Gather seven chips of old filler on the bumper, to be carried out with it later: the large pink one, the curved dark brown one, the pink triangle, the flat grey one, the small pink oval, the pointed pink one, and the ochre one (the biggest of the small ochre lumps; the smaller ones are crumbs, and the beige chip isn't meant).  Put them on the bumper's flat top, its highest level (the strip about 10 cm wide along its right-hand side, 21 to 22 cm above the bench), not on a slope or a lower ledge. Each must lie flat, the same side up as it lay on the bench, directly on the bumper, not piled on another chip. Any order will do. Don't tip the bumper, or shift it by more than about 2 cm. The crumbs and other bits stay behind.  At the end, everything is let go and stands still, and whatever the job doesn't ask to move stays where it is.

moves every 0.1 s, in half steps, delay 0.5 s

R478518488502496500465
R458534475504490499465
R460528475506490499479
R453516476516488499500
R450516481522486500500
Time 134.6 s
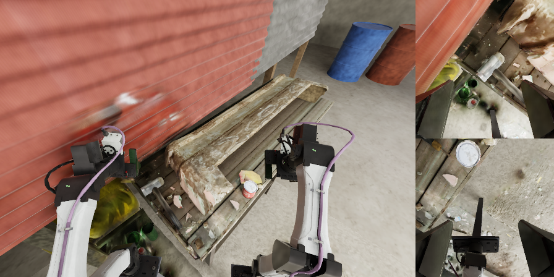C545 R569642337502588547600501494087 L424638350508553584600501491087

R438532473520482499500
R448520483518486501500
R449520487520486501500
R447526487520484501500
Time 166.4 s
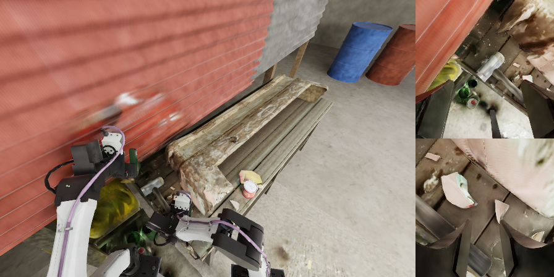C545 R474705331512554583598506482037 L424638350508553584600501491087

R521496494501502484500
R519496493500500486500
R517498493500500488500
R515500496499500492500
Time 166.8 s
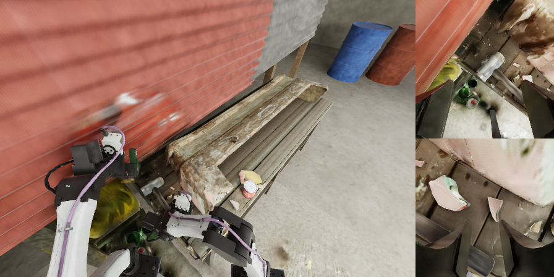C545 R476705330523556580595504469037 L424638350508553584600501491087

R509500497
R504502499
hold
hold
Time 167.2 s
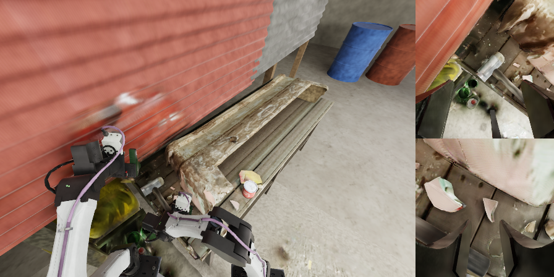C545 R477705329526554580595501468037 L424638350508553584600501491087

hold
R504512515
R507524528
R512534539
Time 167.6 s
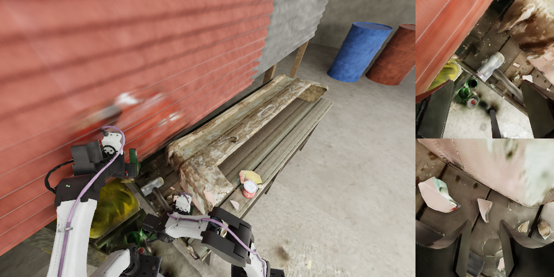C545 R479705329528553580595498468037 L424638350508553584600501491087

R515542543499498504500
R508540534
R498534522501498506500
R489528514501496508500
R492528511501498506500
R497526508
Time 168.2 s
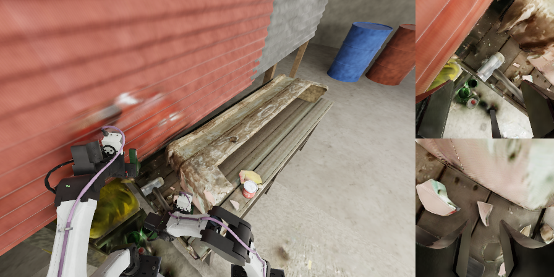C545 R480707331528553580595498468037 L424638350508553584600501491087

R499524508
R499520508
R501516506
R501514506
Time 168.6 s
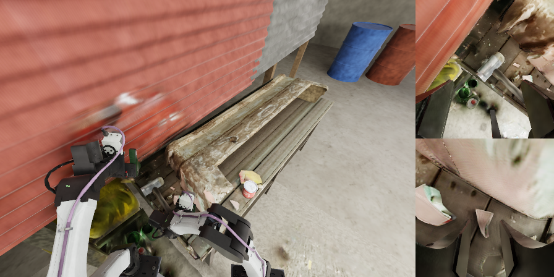C545 R481711334527553580595499468037 L424638350508553584600501491087

R501512506
R501510506
R503510507
R503508507498498502495
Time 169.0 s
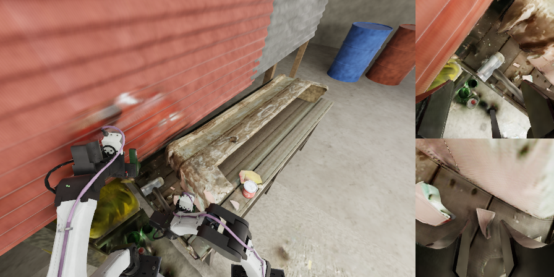C545 R481714334527553580595500468037 L424638350508553584600501491087

R503504505498498502495
R501504504498500502492
R502504502497500504492
R500504500495502503492
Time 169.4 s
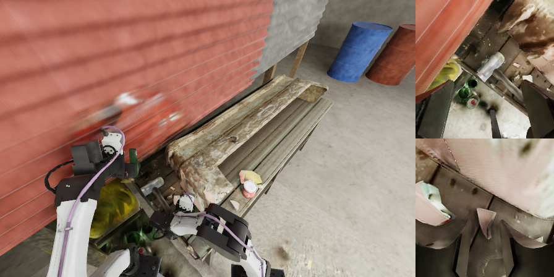C545 R480714334527553580595500468037 L424638350508553584600501491087

R500504498495500503492
R498504498495500505492
R498504498495500505492
R497504495495500505492
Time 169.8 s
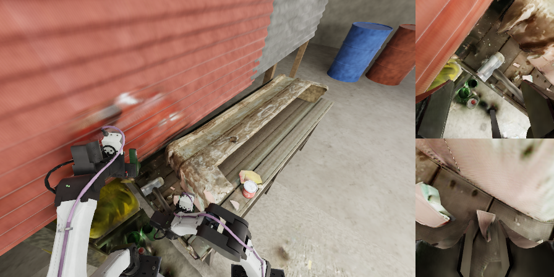C545 R481714335527552581595499469029 L424638350508553584600501491087

R499504496495500503492
R499504496495500503495
R499504496495500503506
R497492493
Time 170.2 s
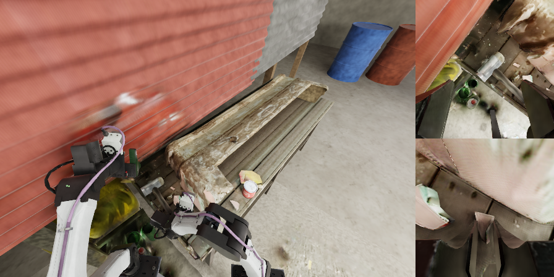C545 R481714335527551581595499469019 L424638350508553584600501491087

R497482493
R493464485
R490446474
R490448476
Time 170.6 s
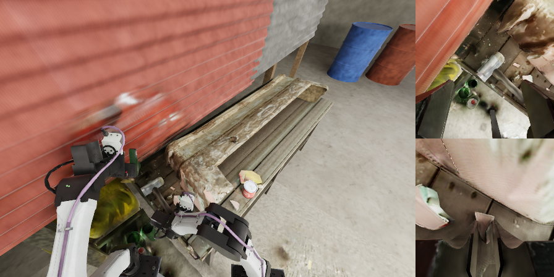C545 R481714335527552581595499469018 L424638350508553584600501491087

R490448486
R489452494510500500500
R490454498512500500500
R487452502512498500500
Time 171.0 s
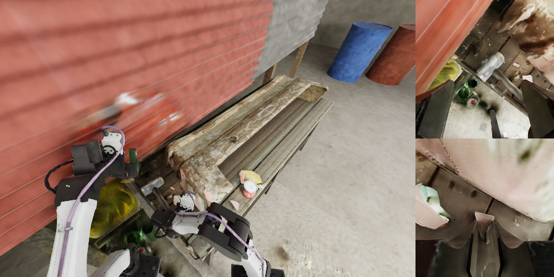C545 R481714335526555579595500469018 L424638350508553584600501491087

R486452502512498500500
R487456504512498500500
R495468507513500498500
R505484507509502495500
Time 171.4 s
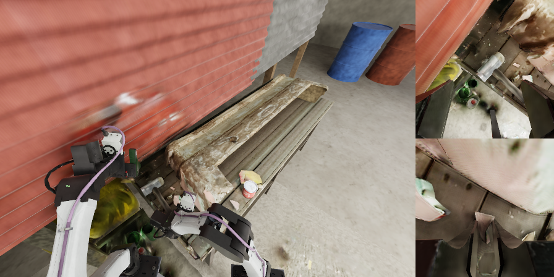C545 R482714332527558577595498468018 L424638350508553584600501491087

R507496505505502497500
R504500503
hold
hold
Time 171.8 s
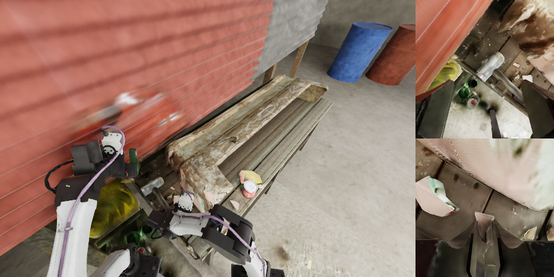C545 R479709331525557578595501469018 L424638350508553584600501491087

hold
hold
hold
hold
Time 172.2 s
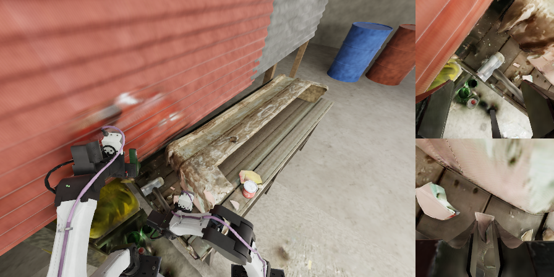C545 R480707332527554580595500468018 L424638350508553584600501491087

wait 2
R495474503
R493444507500502500500
R491398515
R496366522500506498500
R510348526499508496500
R525348531497508491500
R547358536496510487500
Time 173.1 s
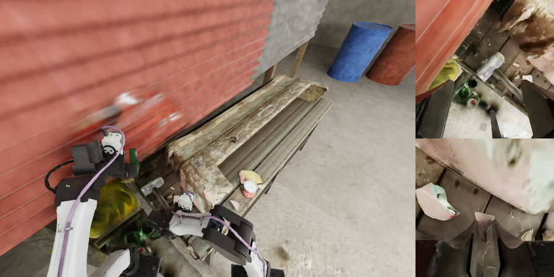C545 R480706332527554580595500468018 L424638350508553584600501491087

R558366540495510483500
R566376554493508481500
R574388567494506479500
R577430572490504476500
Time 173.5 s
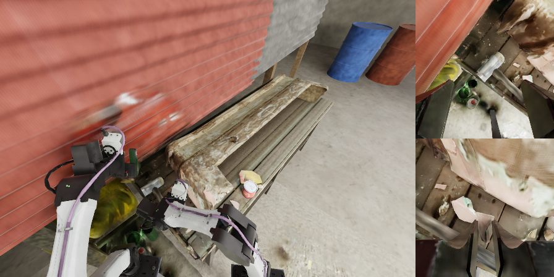C545 R473686336525553581594506467018 L424638350508553584600501491087

R569466571488500476500
R557490569488498476500
R534504550487494482500
R524508559490494488500
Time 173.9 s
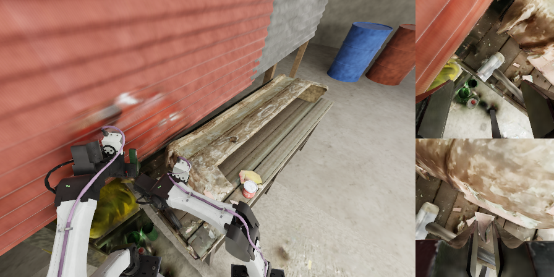C545 R477662345528552580591511461018 L424638350508553584600501491087

R523518569491494492500
R524518587493496495500
R512520575494494499500
R505526576494492499500
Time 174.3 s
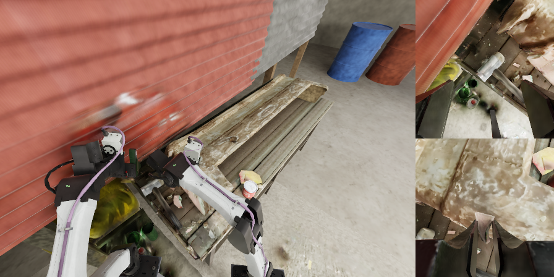C545 R489651356535551579590505456018 L424638350508553584600501491087

R502528573496492501500
R501530575496492501500
R500530569496494501500
R494528560497492504500
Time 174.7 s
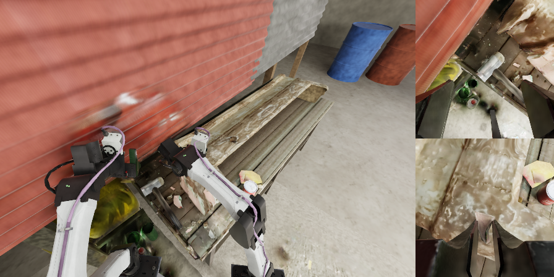C545 R497650365539551577589499455018 L424638350508553584600501491087

R489526553499492504500
R490528549499492504500
R490532547497494504500
R491536543496494501500
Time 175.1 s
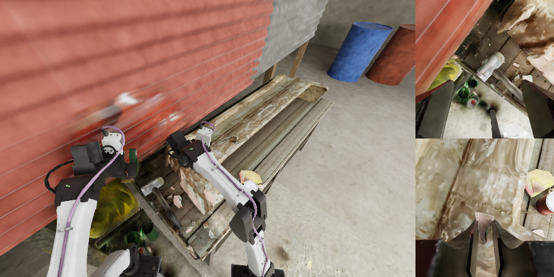C545 R501651373540551576589497455018 L424638350508553584600501491087

R488536536496494501500
R486534532497494504500
R485532528497494506500
R488540524495494505500
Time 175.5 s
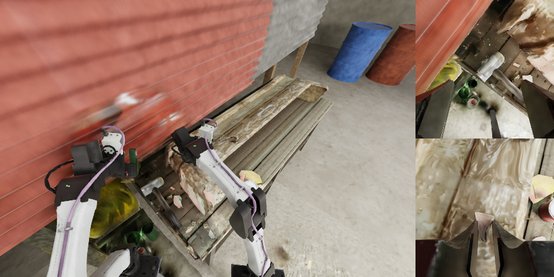C545 R502652378540551576589498455018 L424638350508553584600501491087

R488542522493494503500
R488540520493494503500
R488532520495496503500
R490532521495496503500
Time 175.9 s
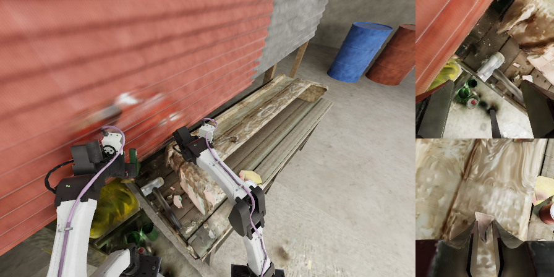C545 R503654380540552576589497455018 L424638350508553584600501491087

R490530521496496501500
R490530521496496501500
R491528517
R492520511
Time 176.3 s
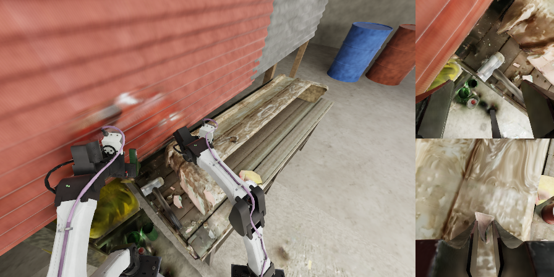C545 R502655380539552576590498456018 L424638350508553584600501491087

R495510505
hold
hold
hold
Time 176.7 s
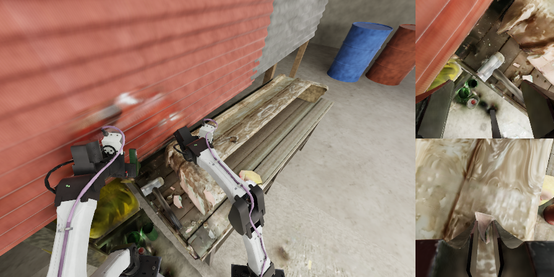C545 R502657382538553575590498456018 L424638350508553584600501491087

hold
hold
hold
R502500498500500500514
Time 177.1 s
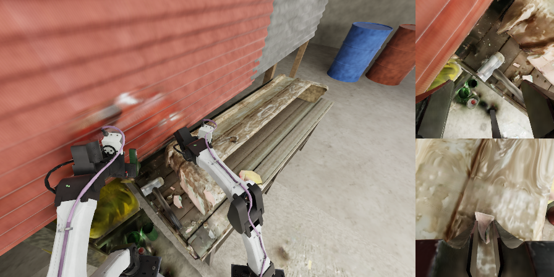C545 R501659383537554576591498458018 L424638350508553584600501491087

R502500498500500500514
R500498498500500500510
R502498498
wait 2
R502486498502500498500
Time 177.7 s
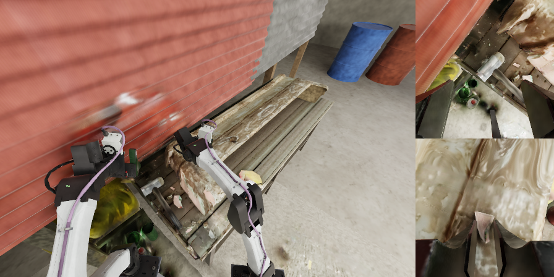C545 R501659383537554576591498458026 L424638350508553584600501491087

R502474498
R502454498507500497500
R502436498511500496500
R482440475507498495500
R466454450503494494500
R465470445499494496500
R453488433494490497522
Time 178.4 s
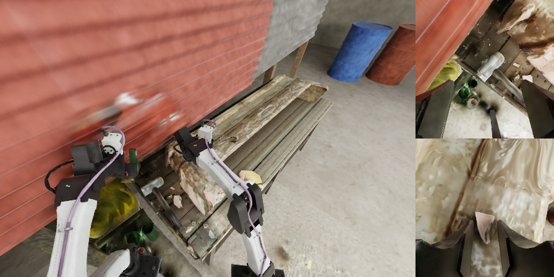C545 R501658383537554576591498458031 L424638350508553584600501491087

R451486429496492501522
R446484422497490504514
R458480438499492506500
R458484436499490506500
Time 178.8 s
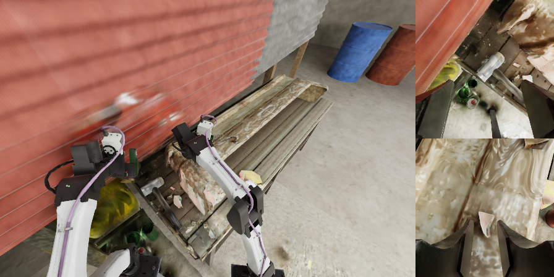C545 R499651381535552578592499460031 L424638350508553584600501491087

R459492434497488508500
R448498422494484509500
R457492432496486510500
R460494434496484511500
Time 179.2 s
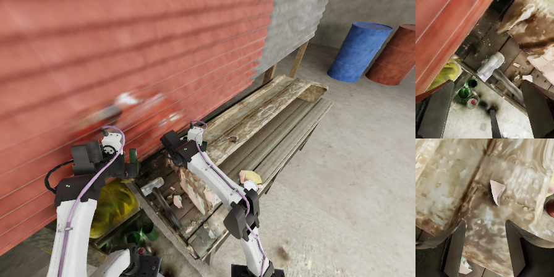C545 R490653372530555578594495467053 L424638350508553584600501491087

R462502435496482513500
R453512431493478515500
R450498449499482518500
R446506458499480520500
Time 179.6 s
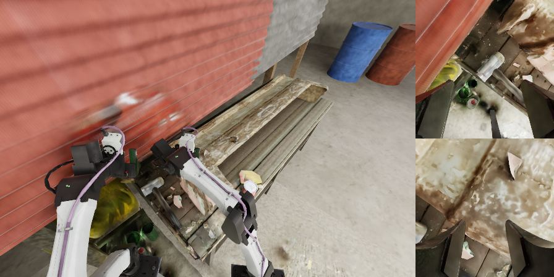C545 R483657364525558578596493474053 L424638350508553584600501491087

R450518461497478518500
R449532455495472515500
R451512463497476516500
R450514471499474518500
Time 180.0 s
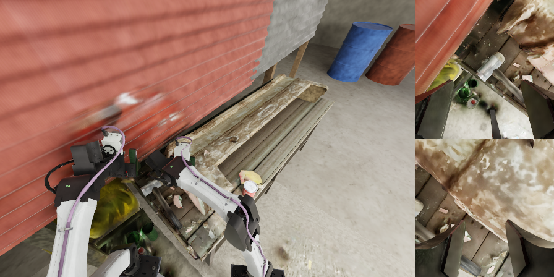C545 R478664355519563575598490484053 L424638350508553584600501491087

R451518477499474520500
R454538472497470516500
R453520478499474516500
R450520481499474516500
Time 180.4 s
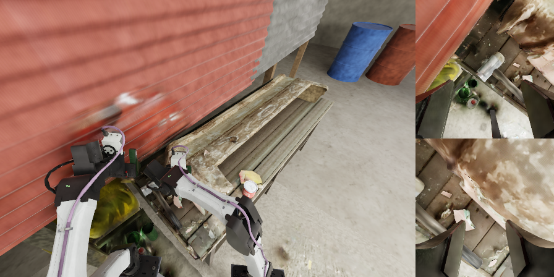C545 R474674349512568572599490493053 L424638350508553584600501491087

R450522485501474518500
R454538484497472516500
R460526485500476514500
R457516493501480516500
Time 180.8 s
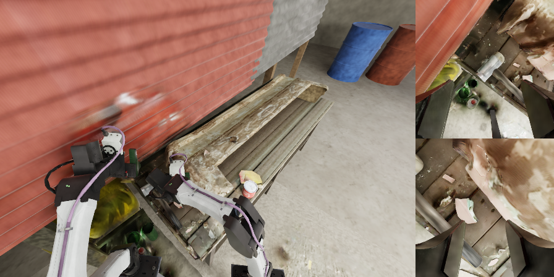C545 R472684346504572569599490504053 L424638350508553584600501491087

R460512499502482514500
R464516500502484513500
R467518501500486510500
R472520499501488508500
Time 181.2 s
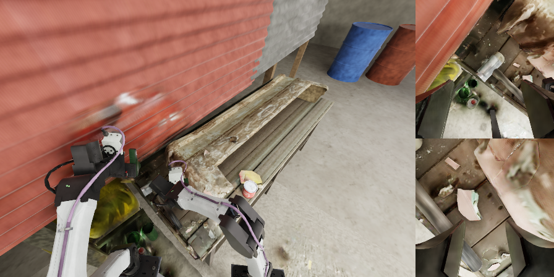C545 R470695343497576565599492514053 L424638350508553584600501491087

R474520498501490508500
R478522498499492506500
R480522499499492506500
R480520501499492506500
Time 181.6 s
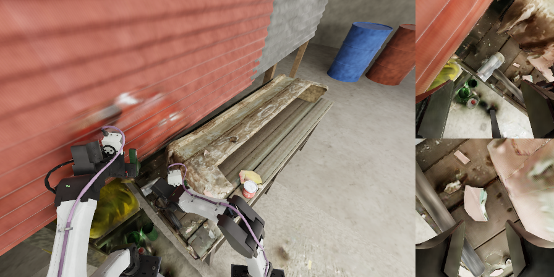C545 R467699343490576564598495521053 L424638350508553584600501491087

R484520501499492504500
R484514501499494504500
R486508502
R487504502
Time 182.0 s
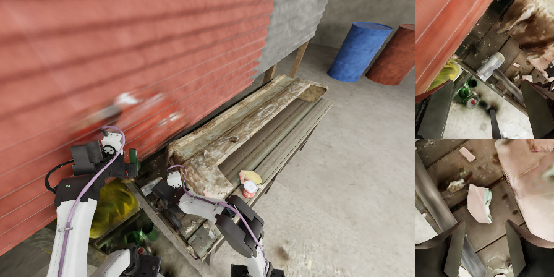C545 R466702342486576563597496525053 L424638350508553584600501491087

R487504502
R487504502
R490504500
R494502501
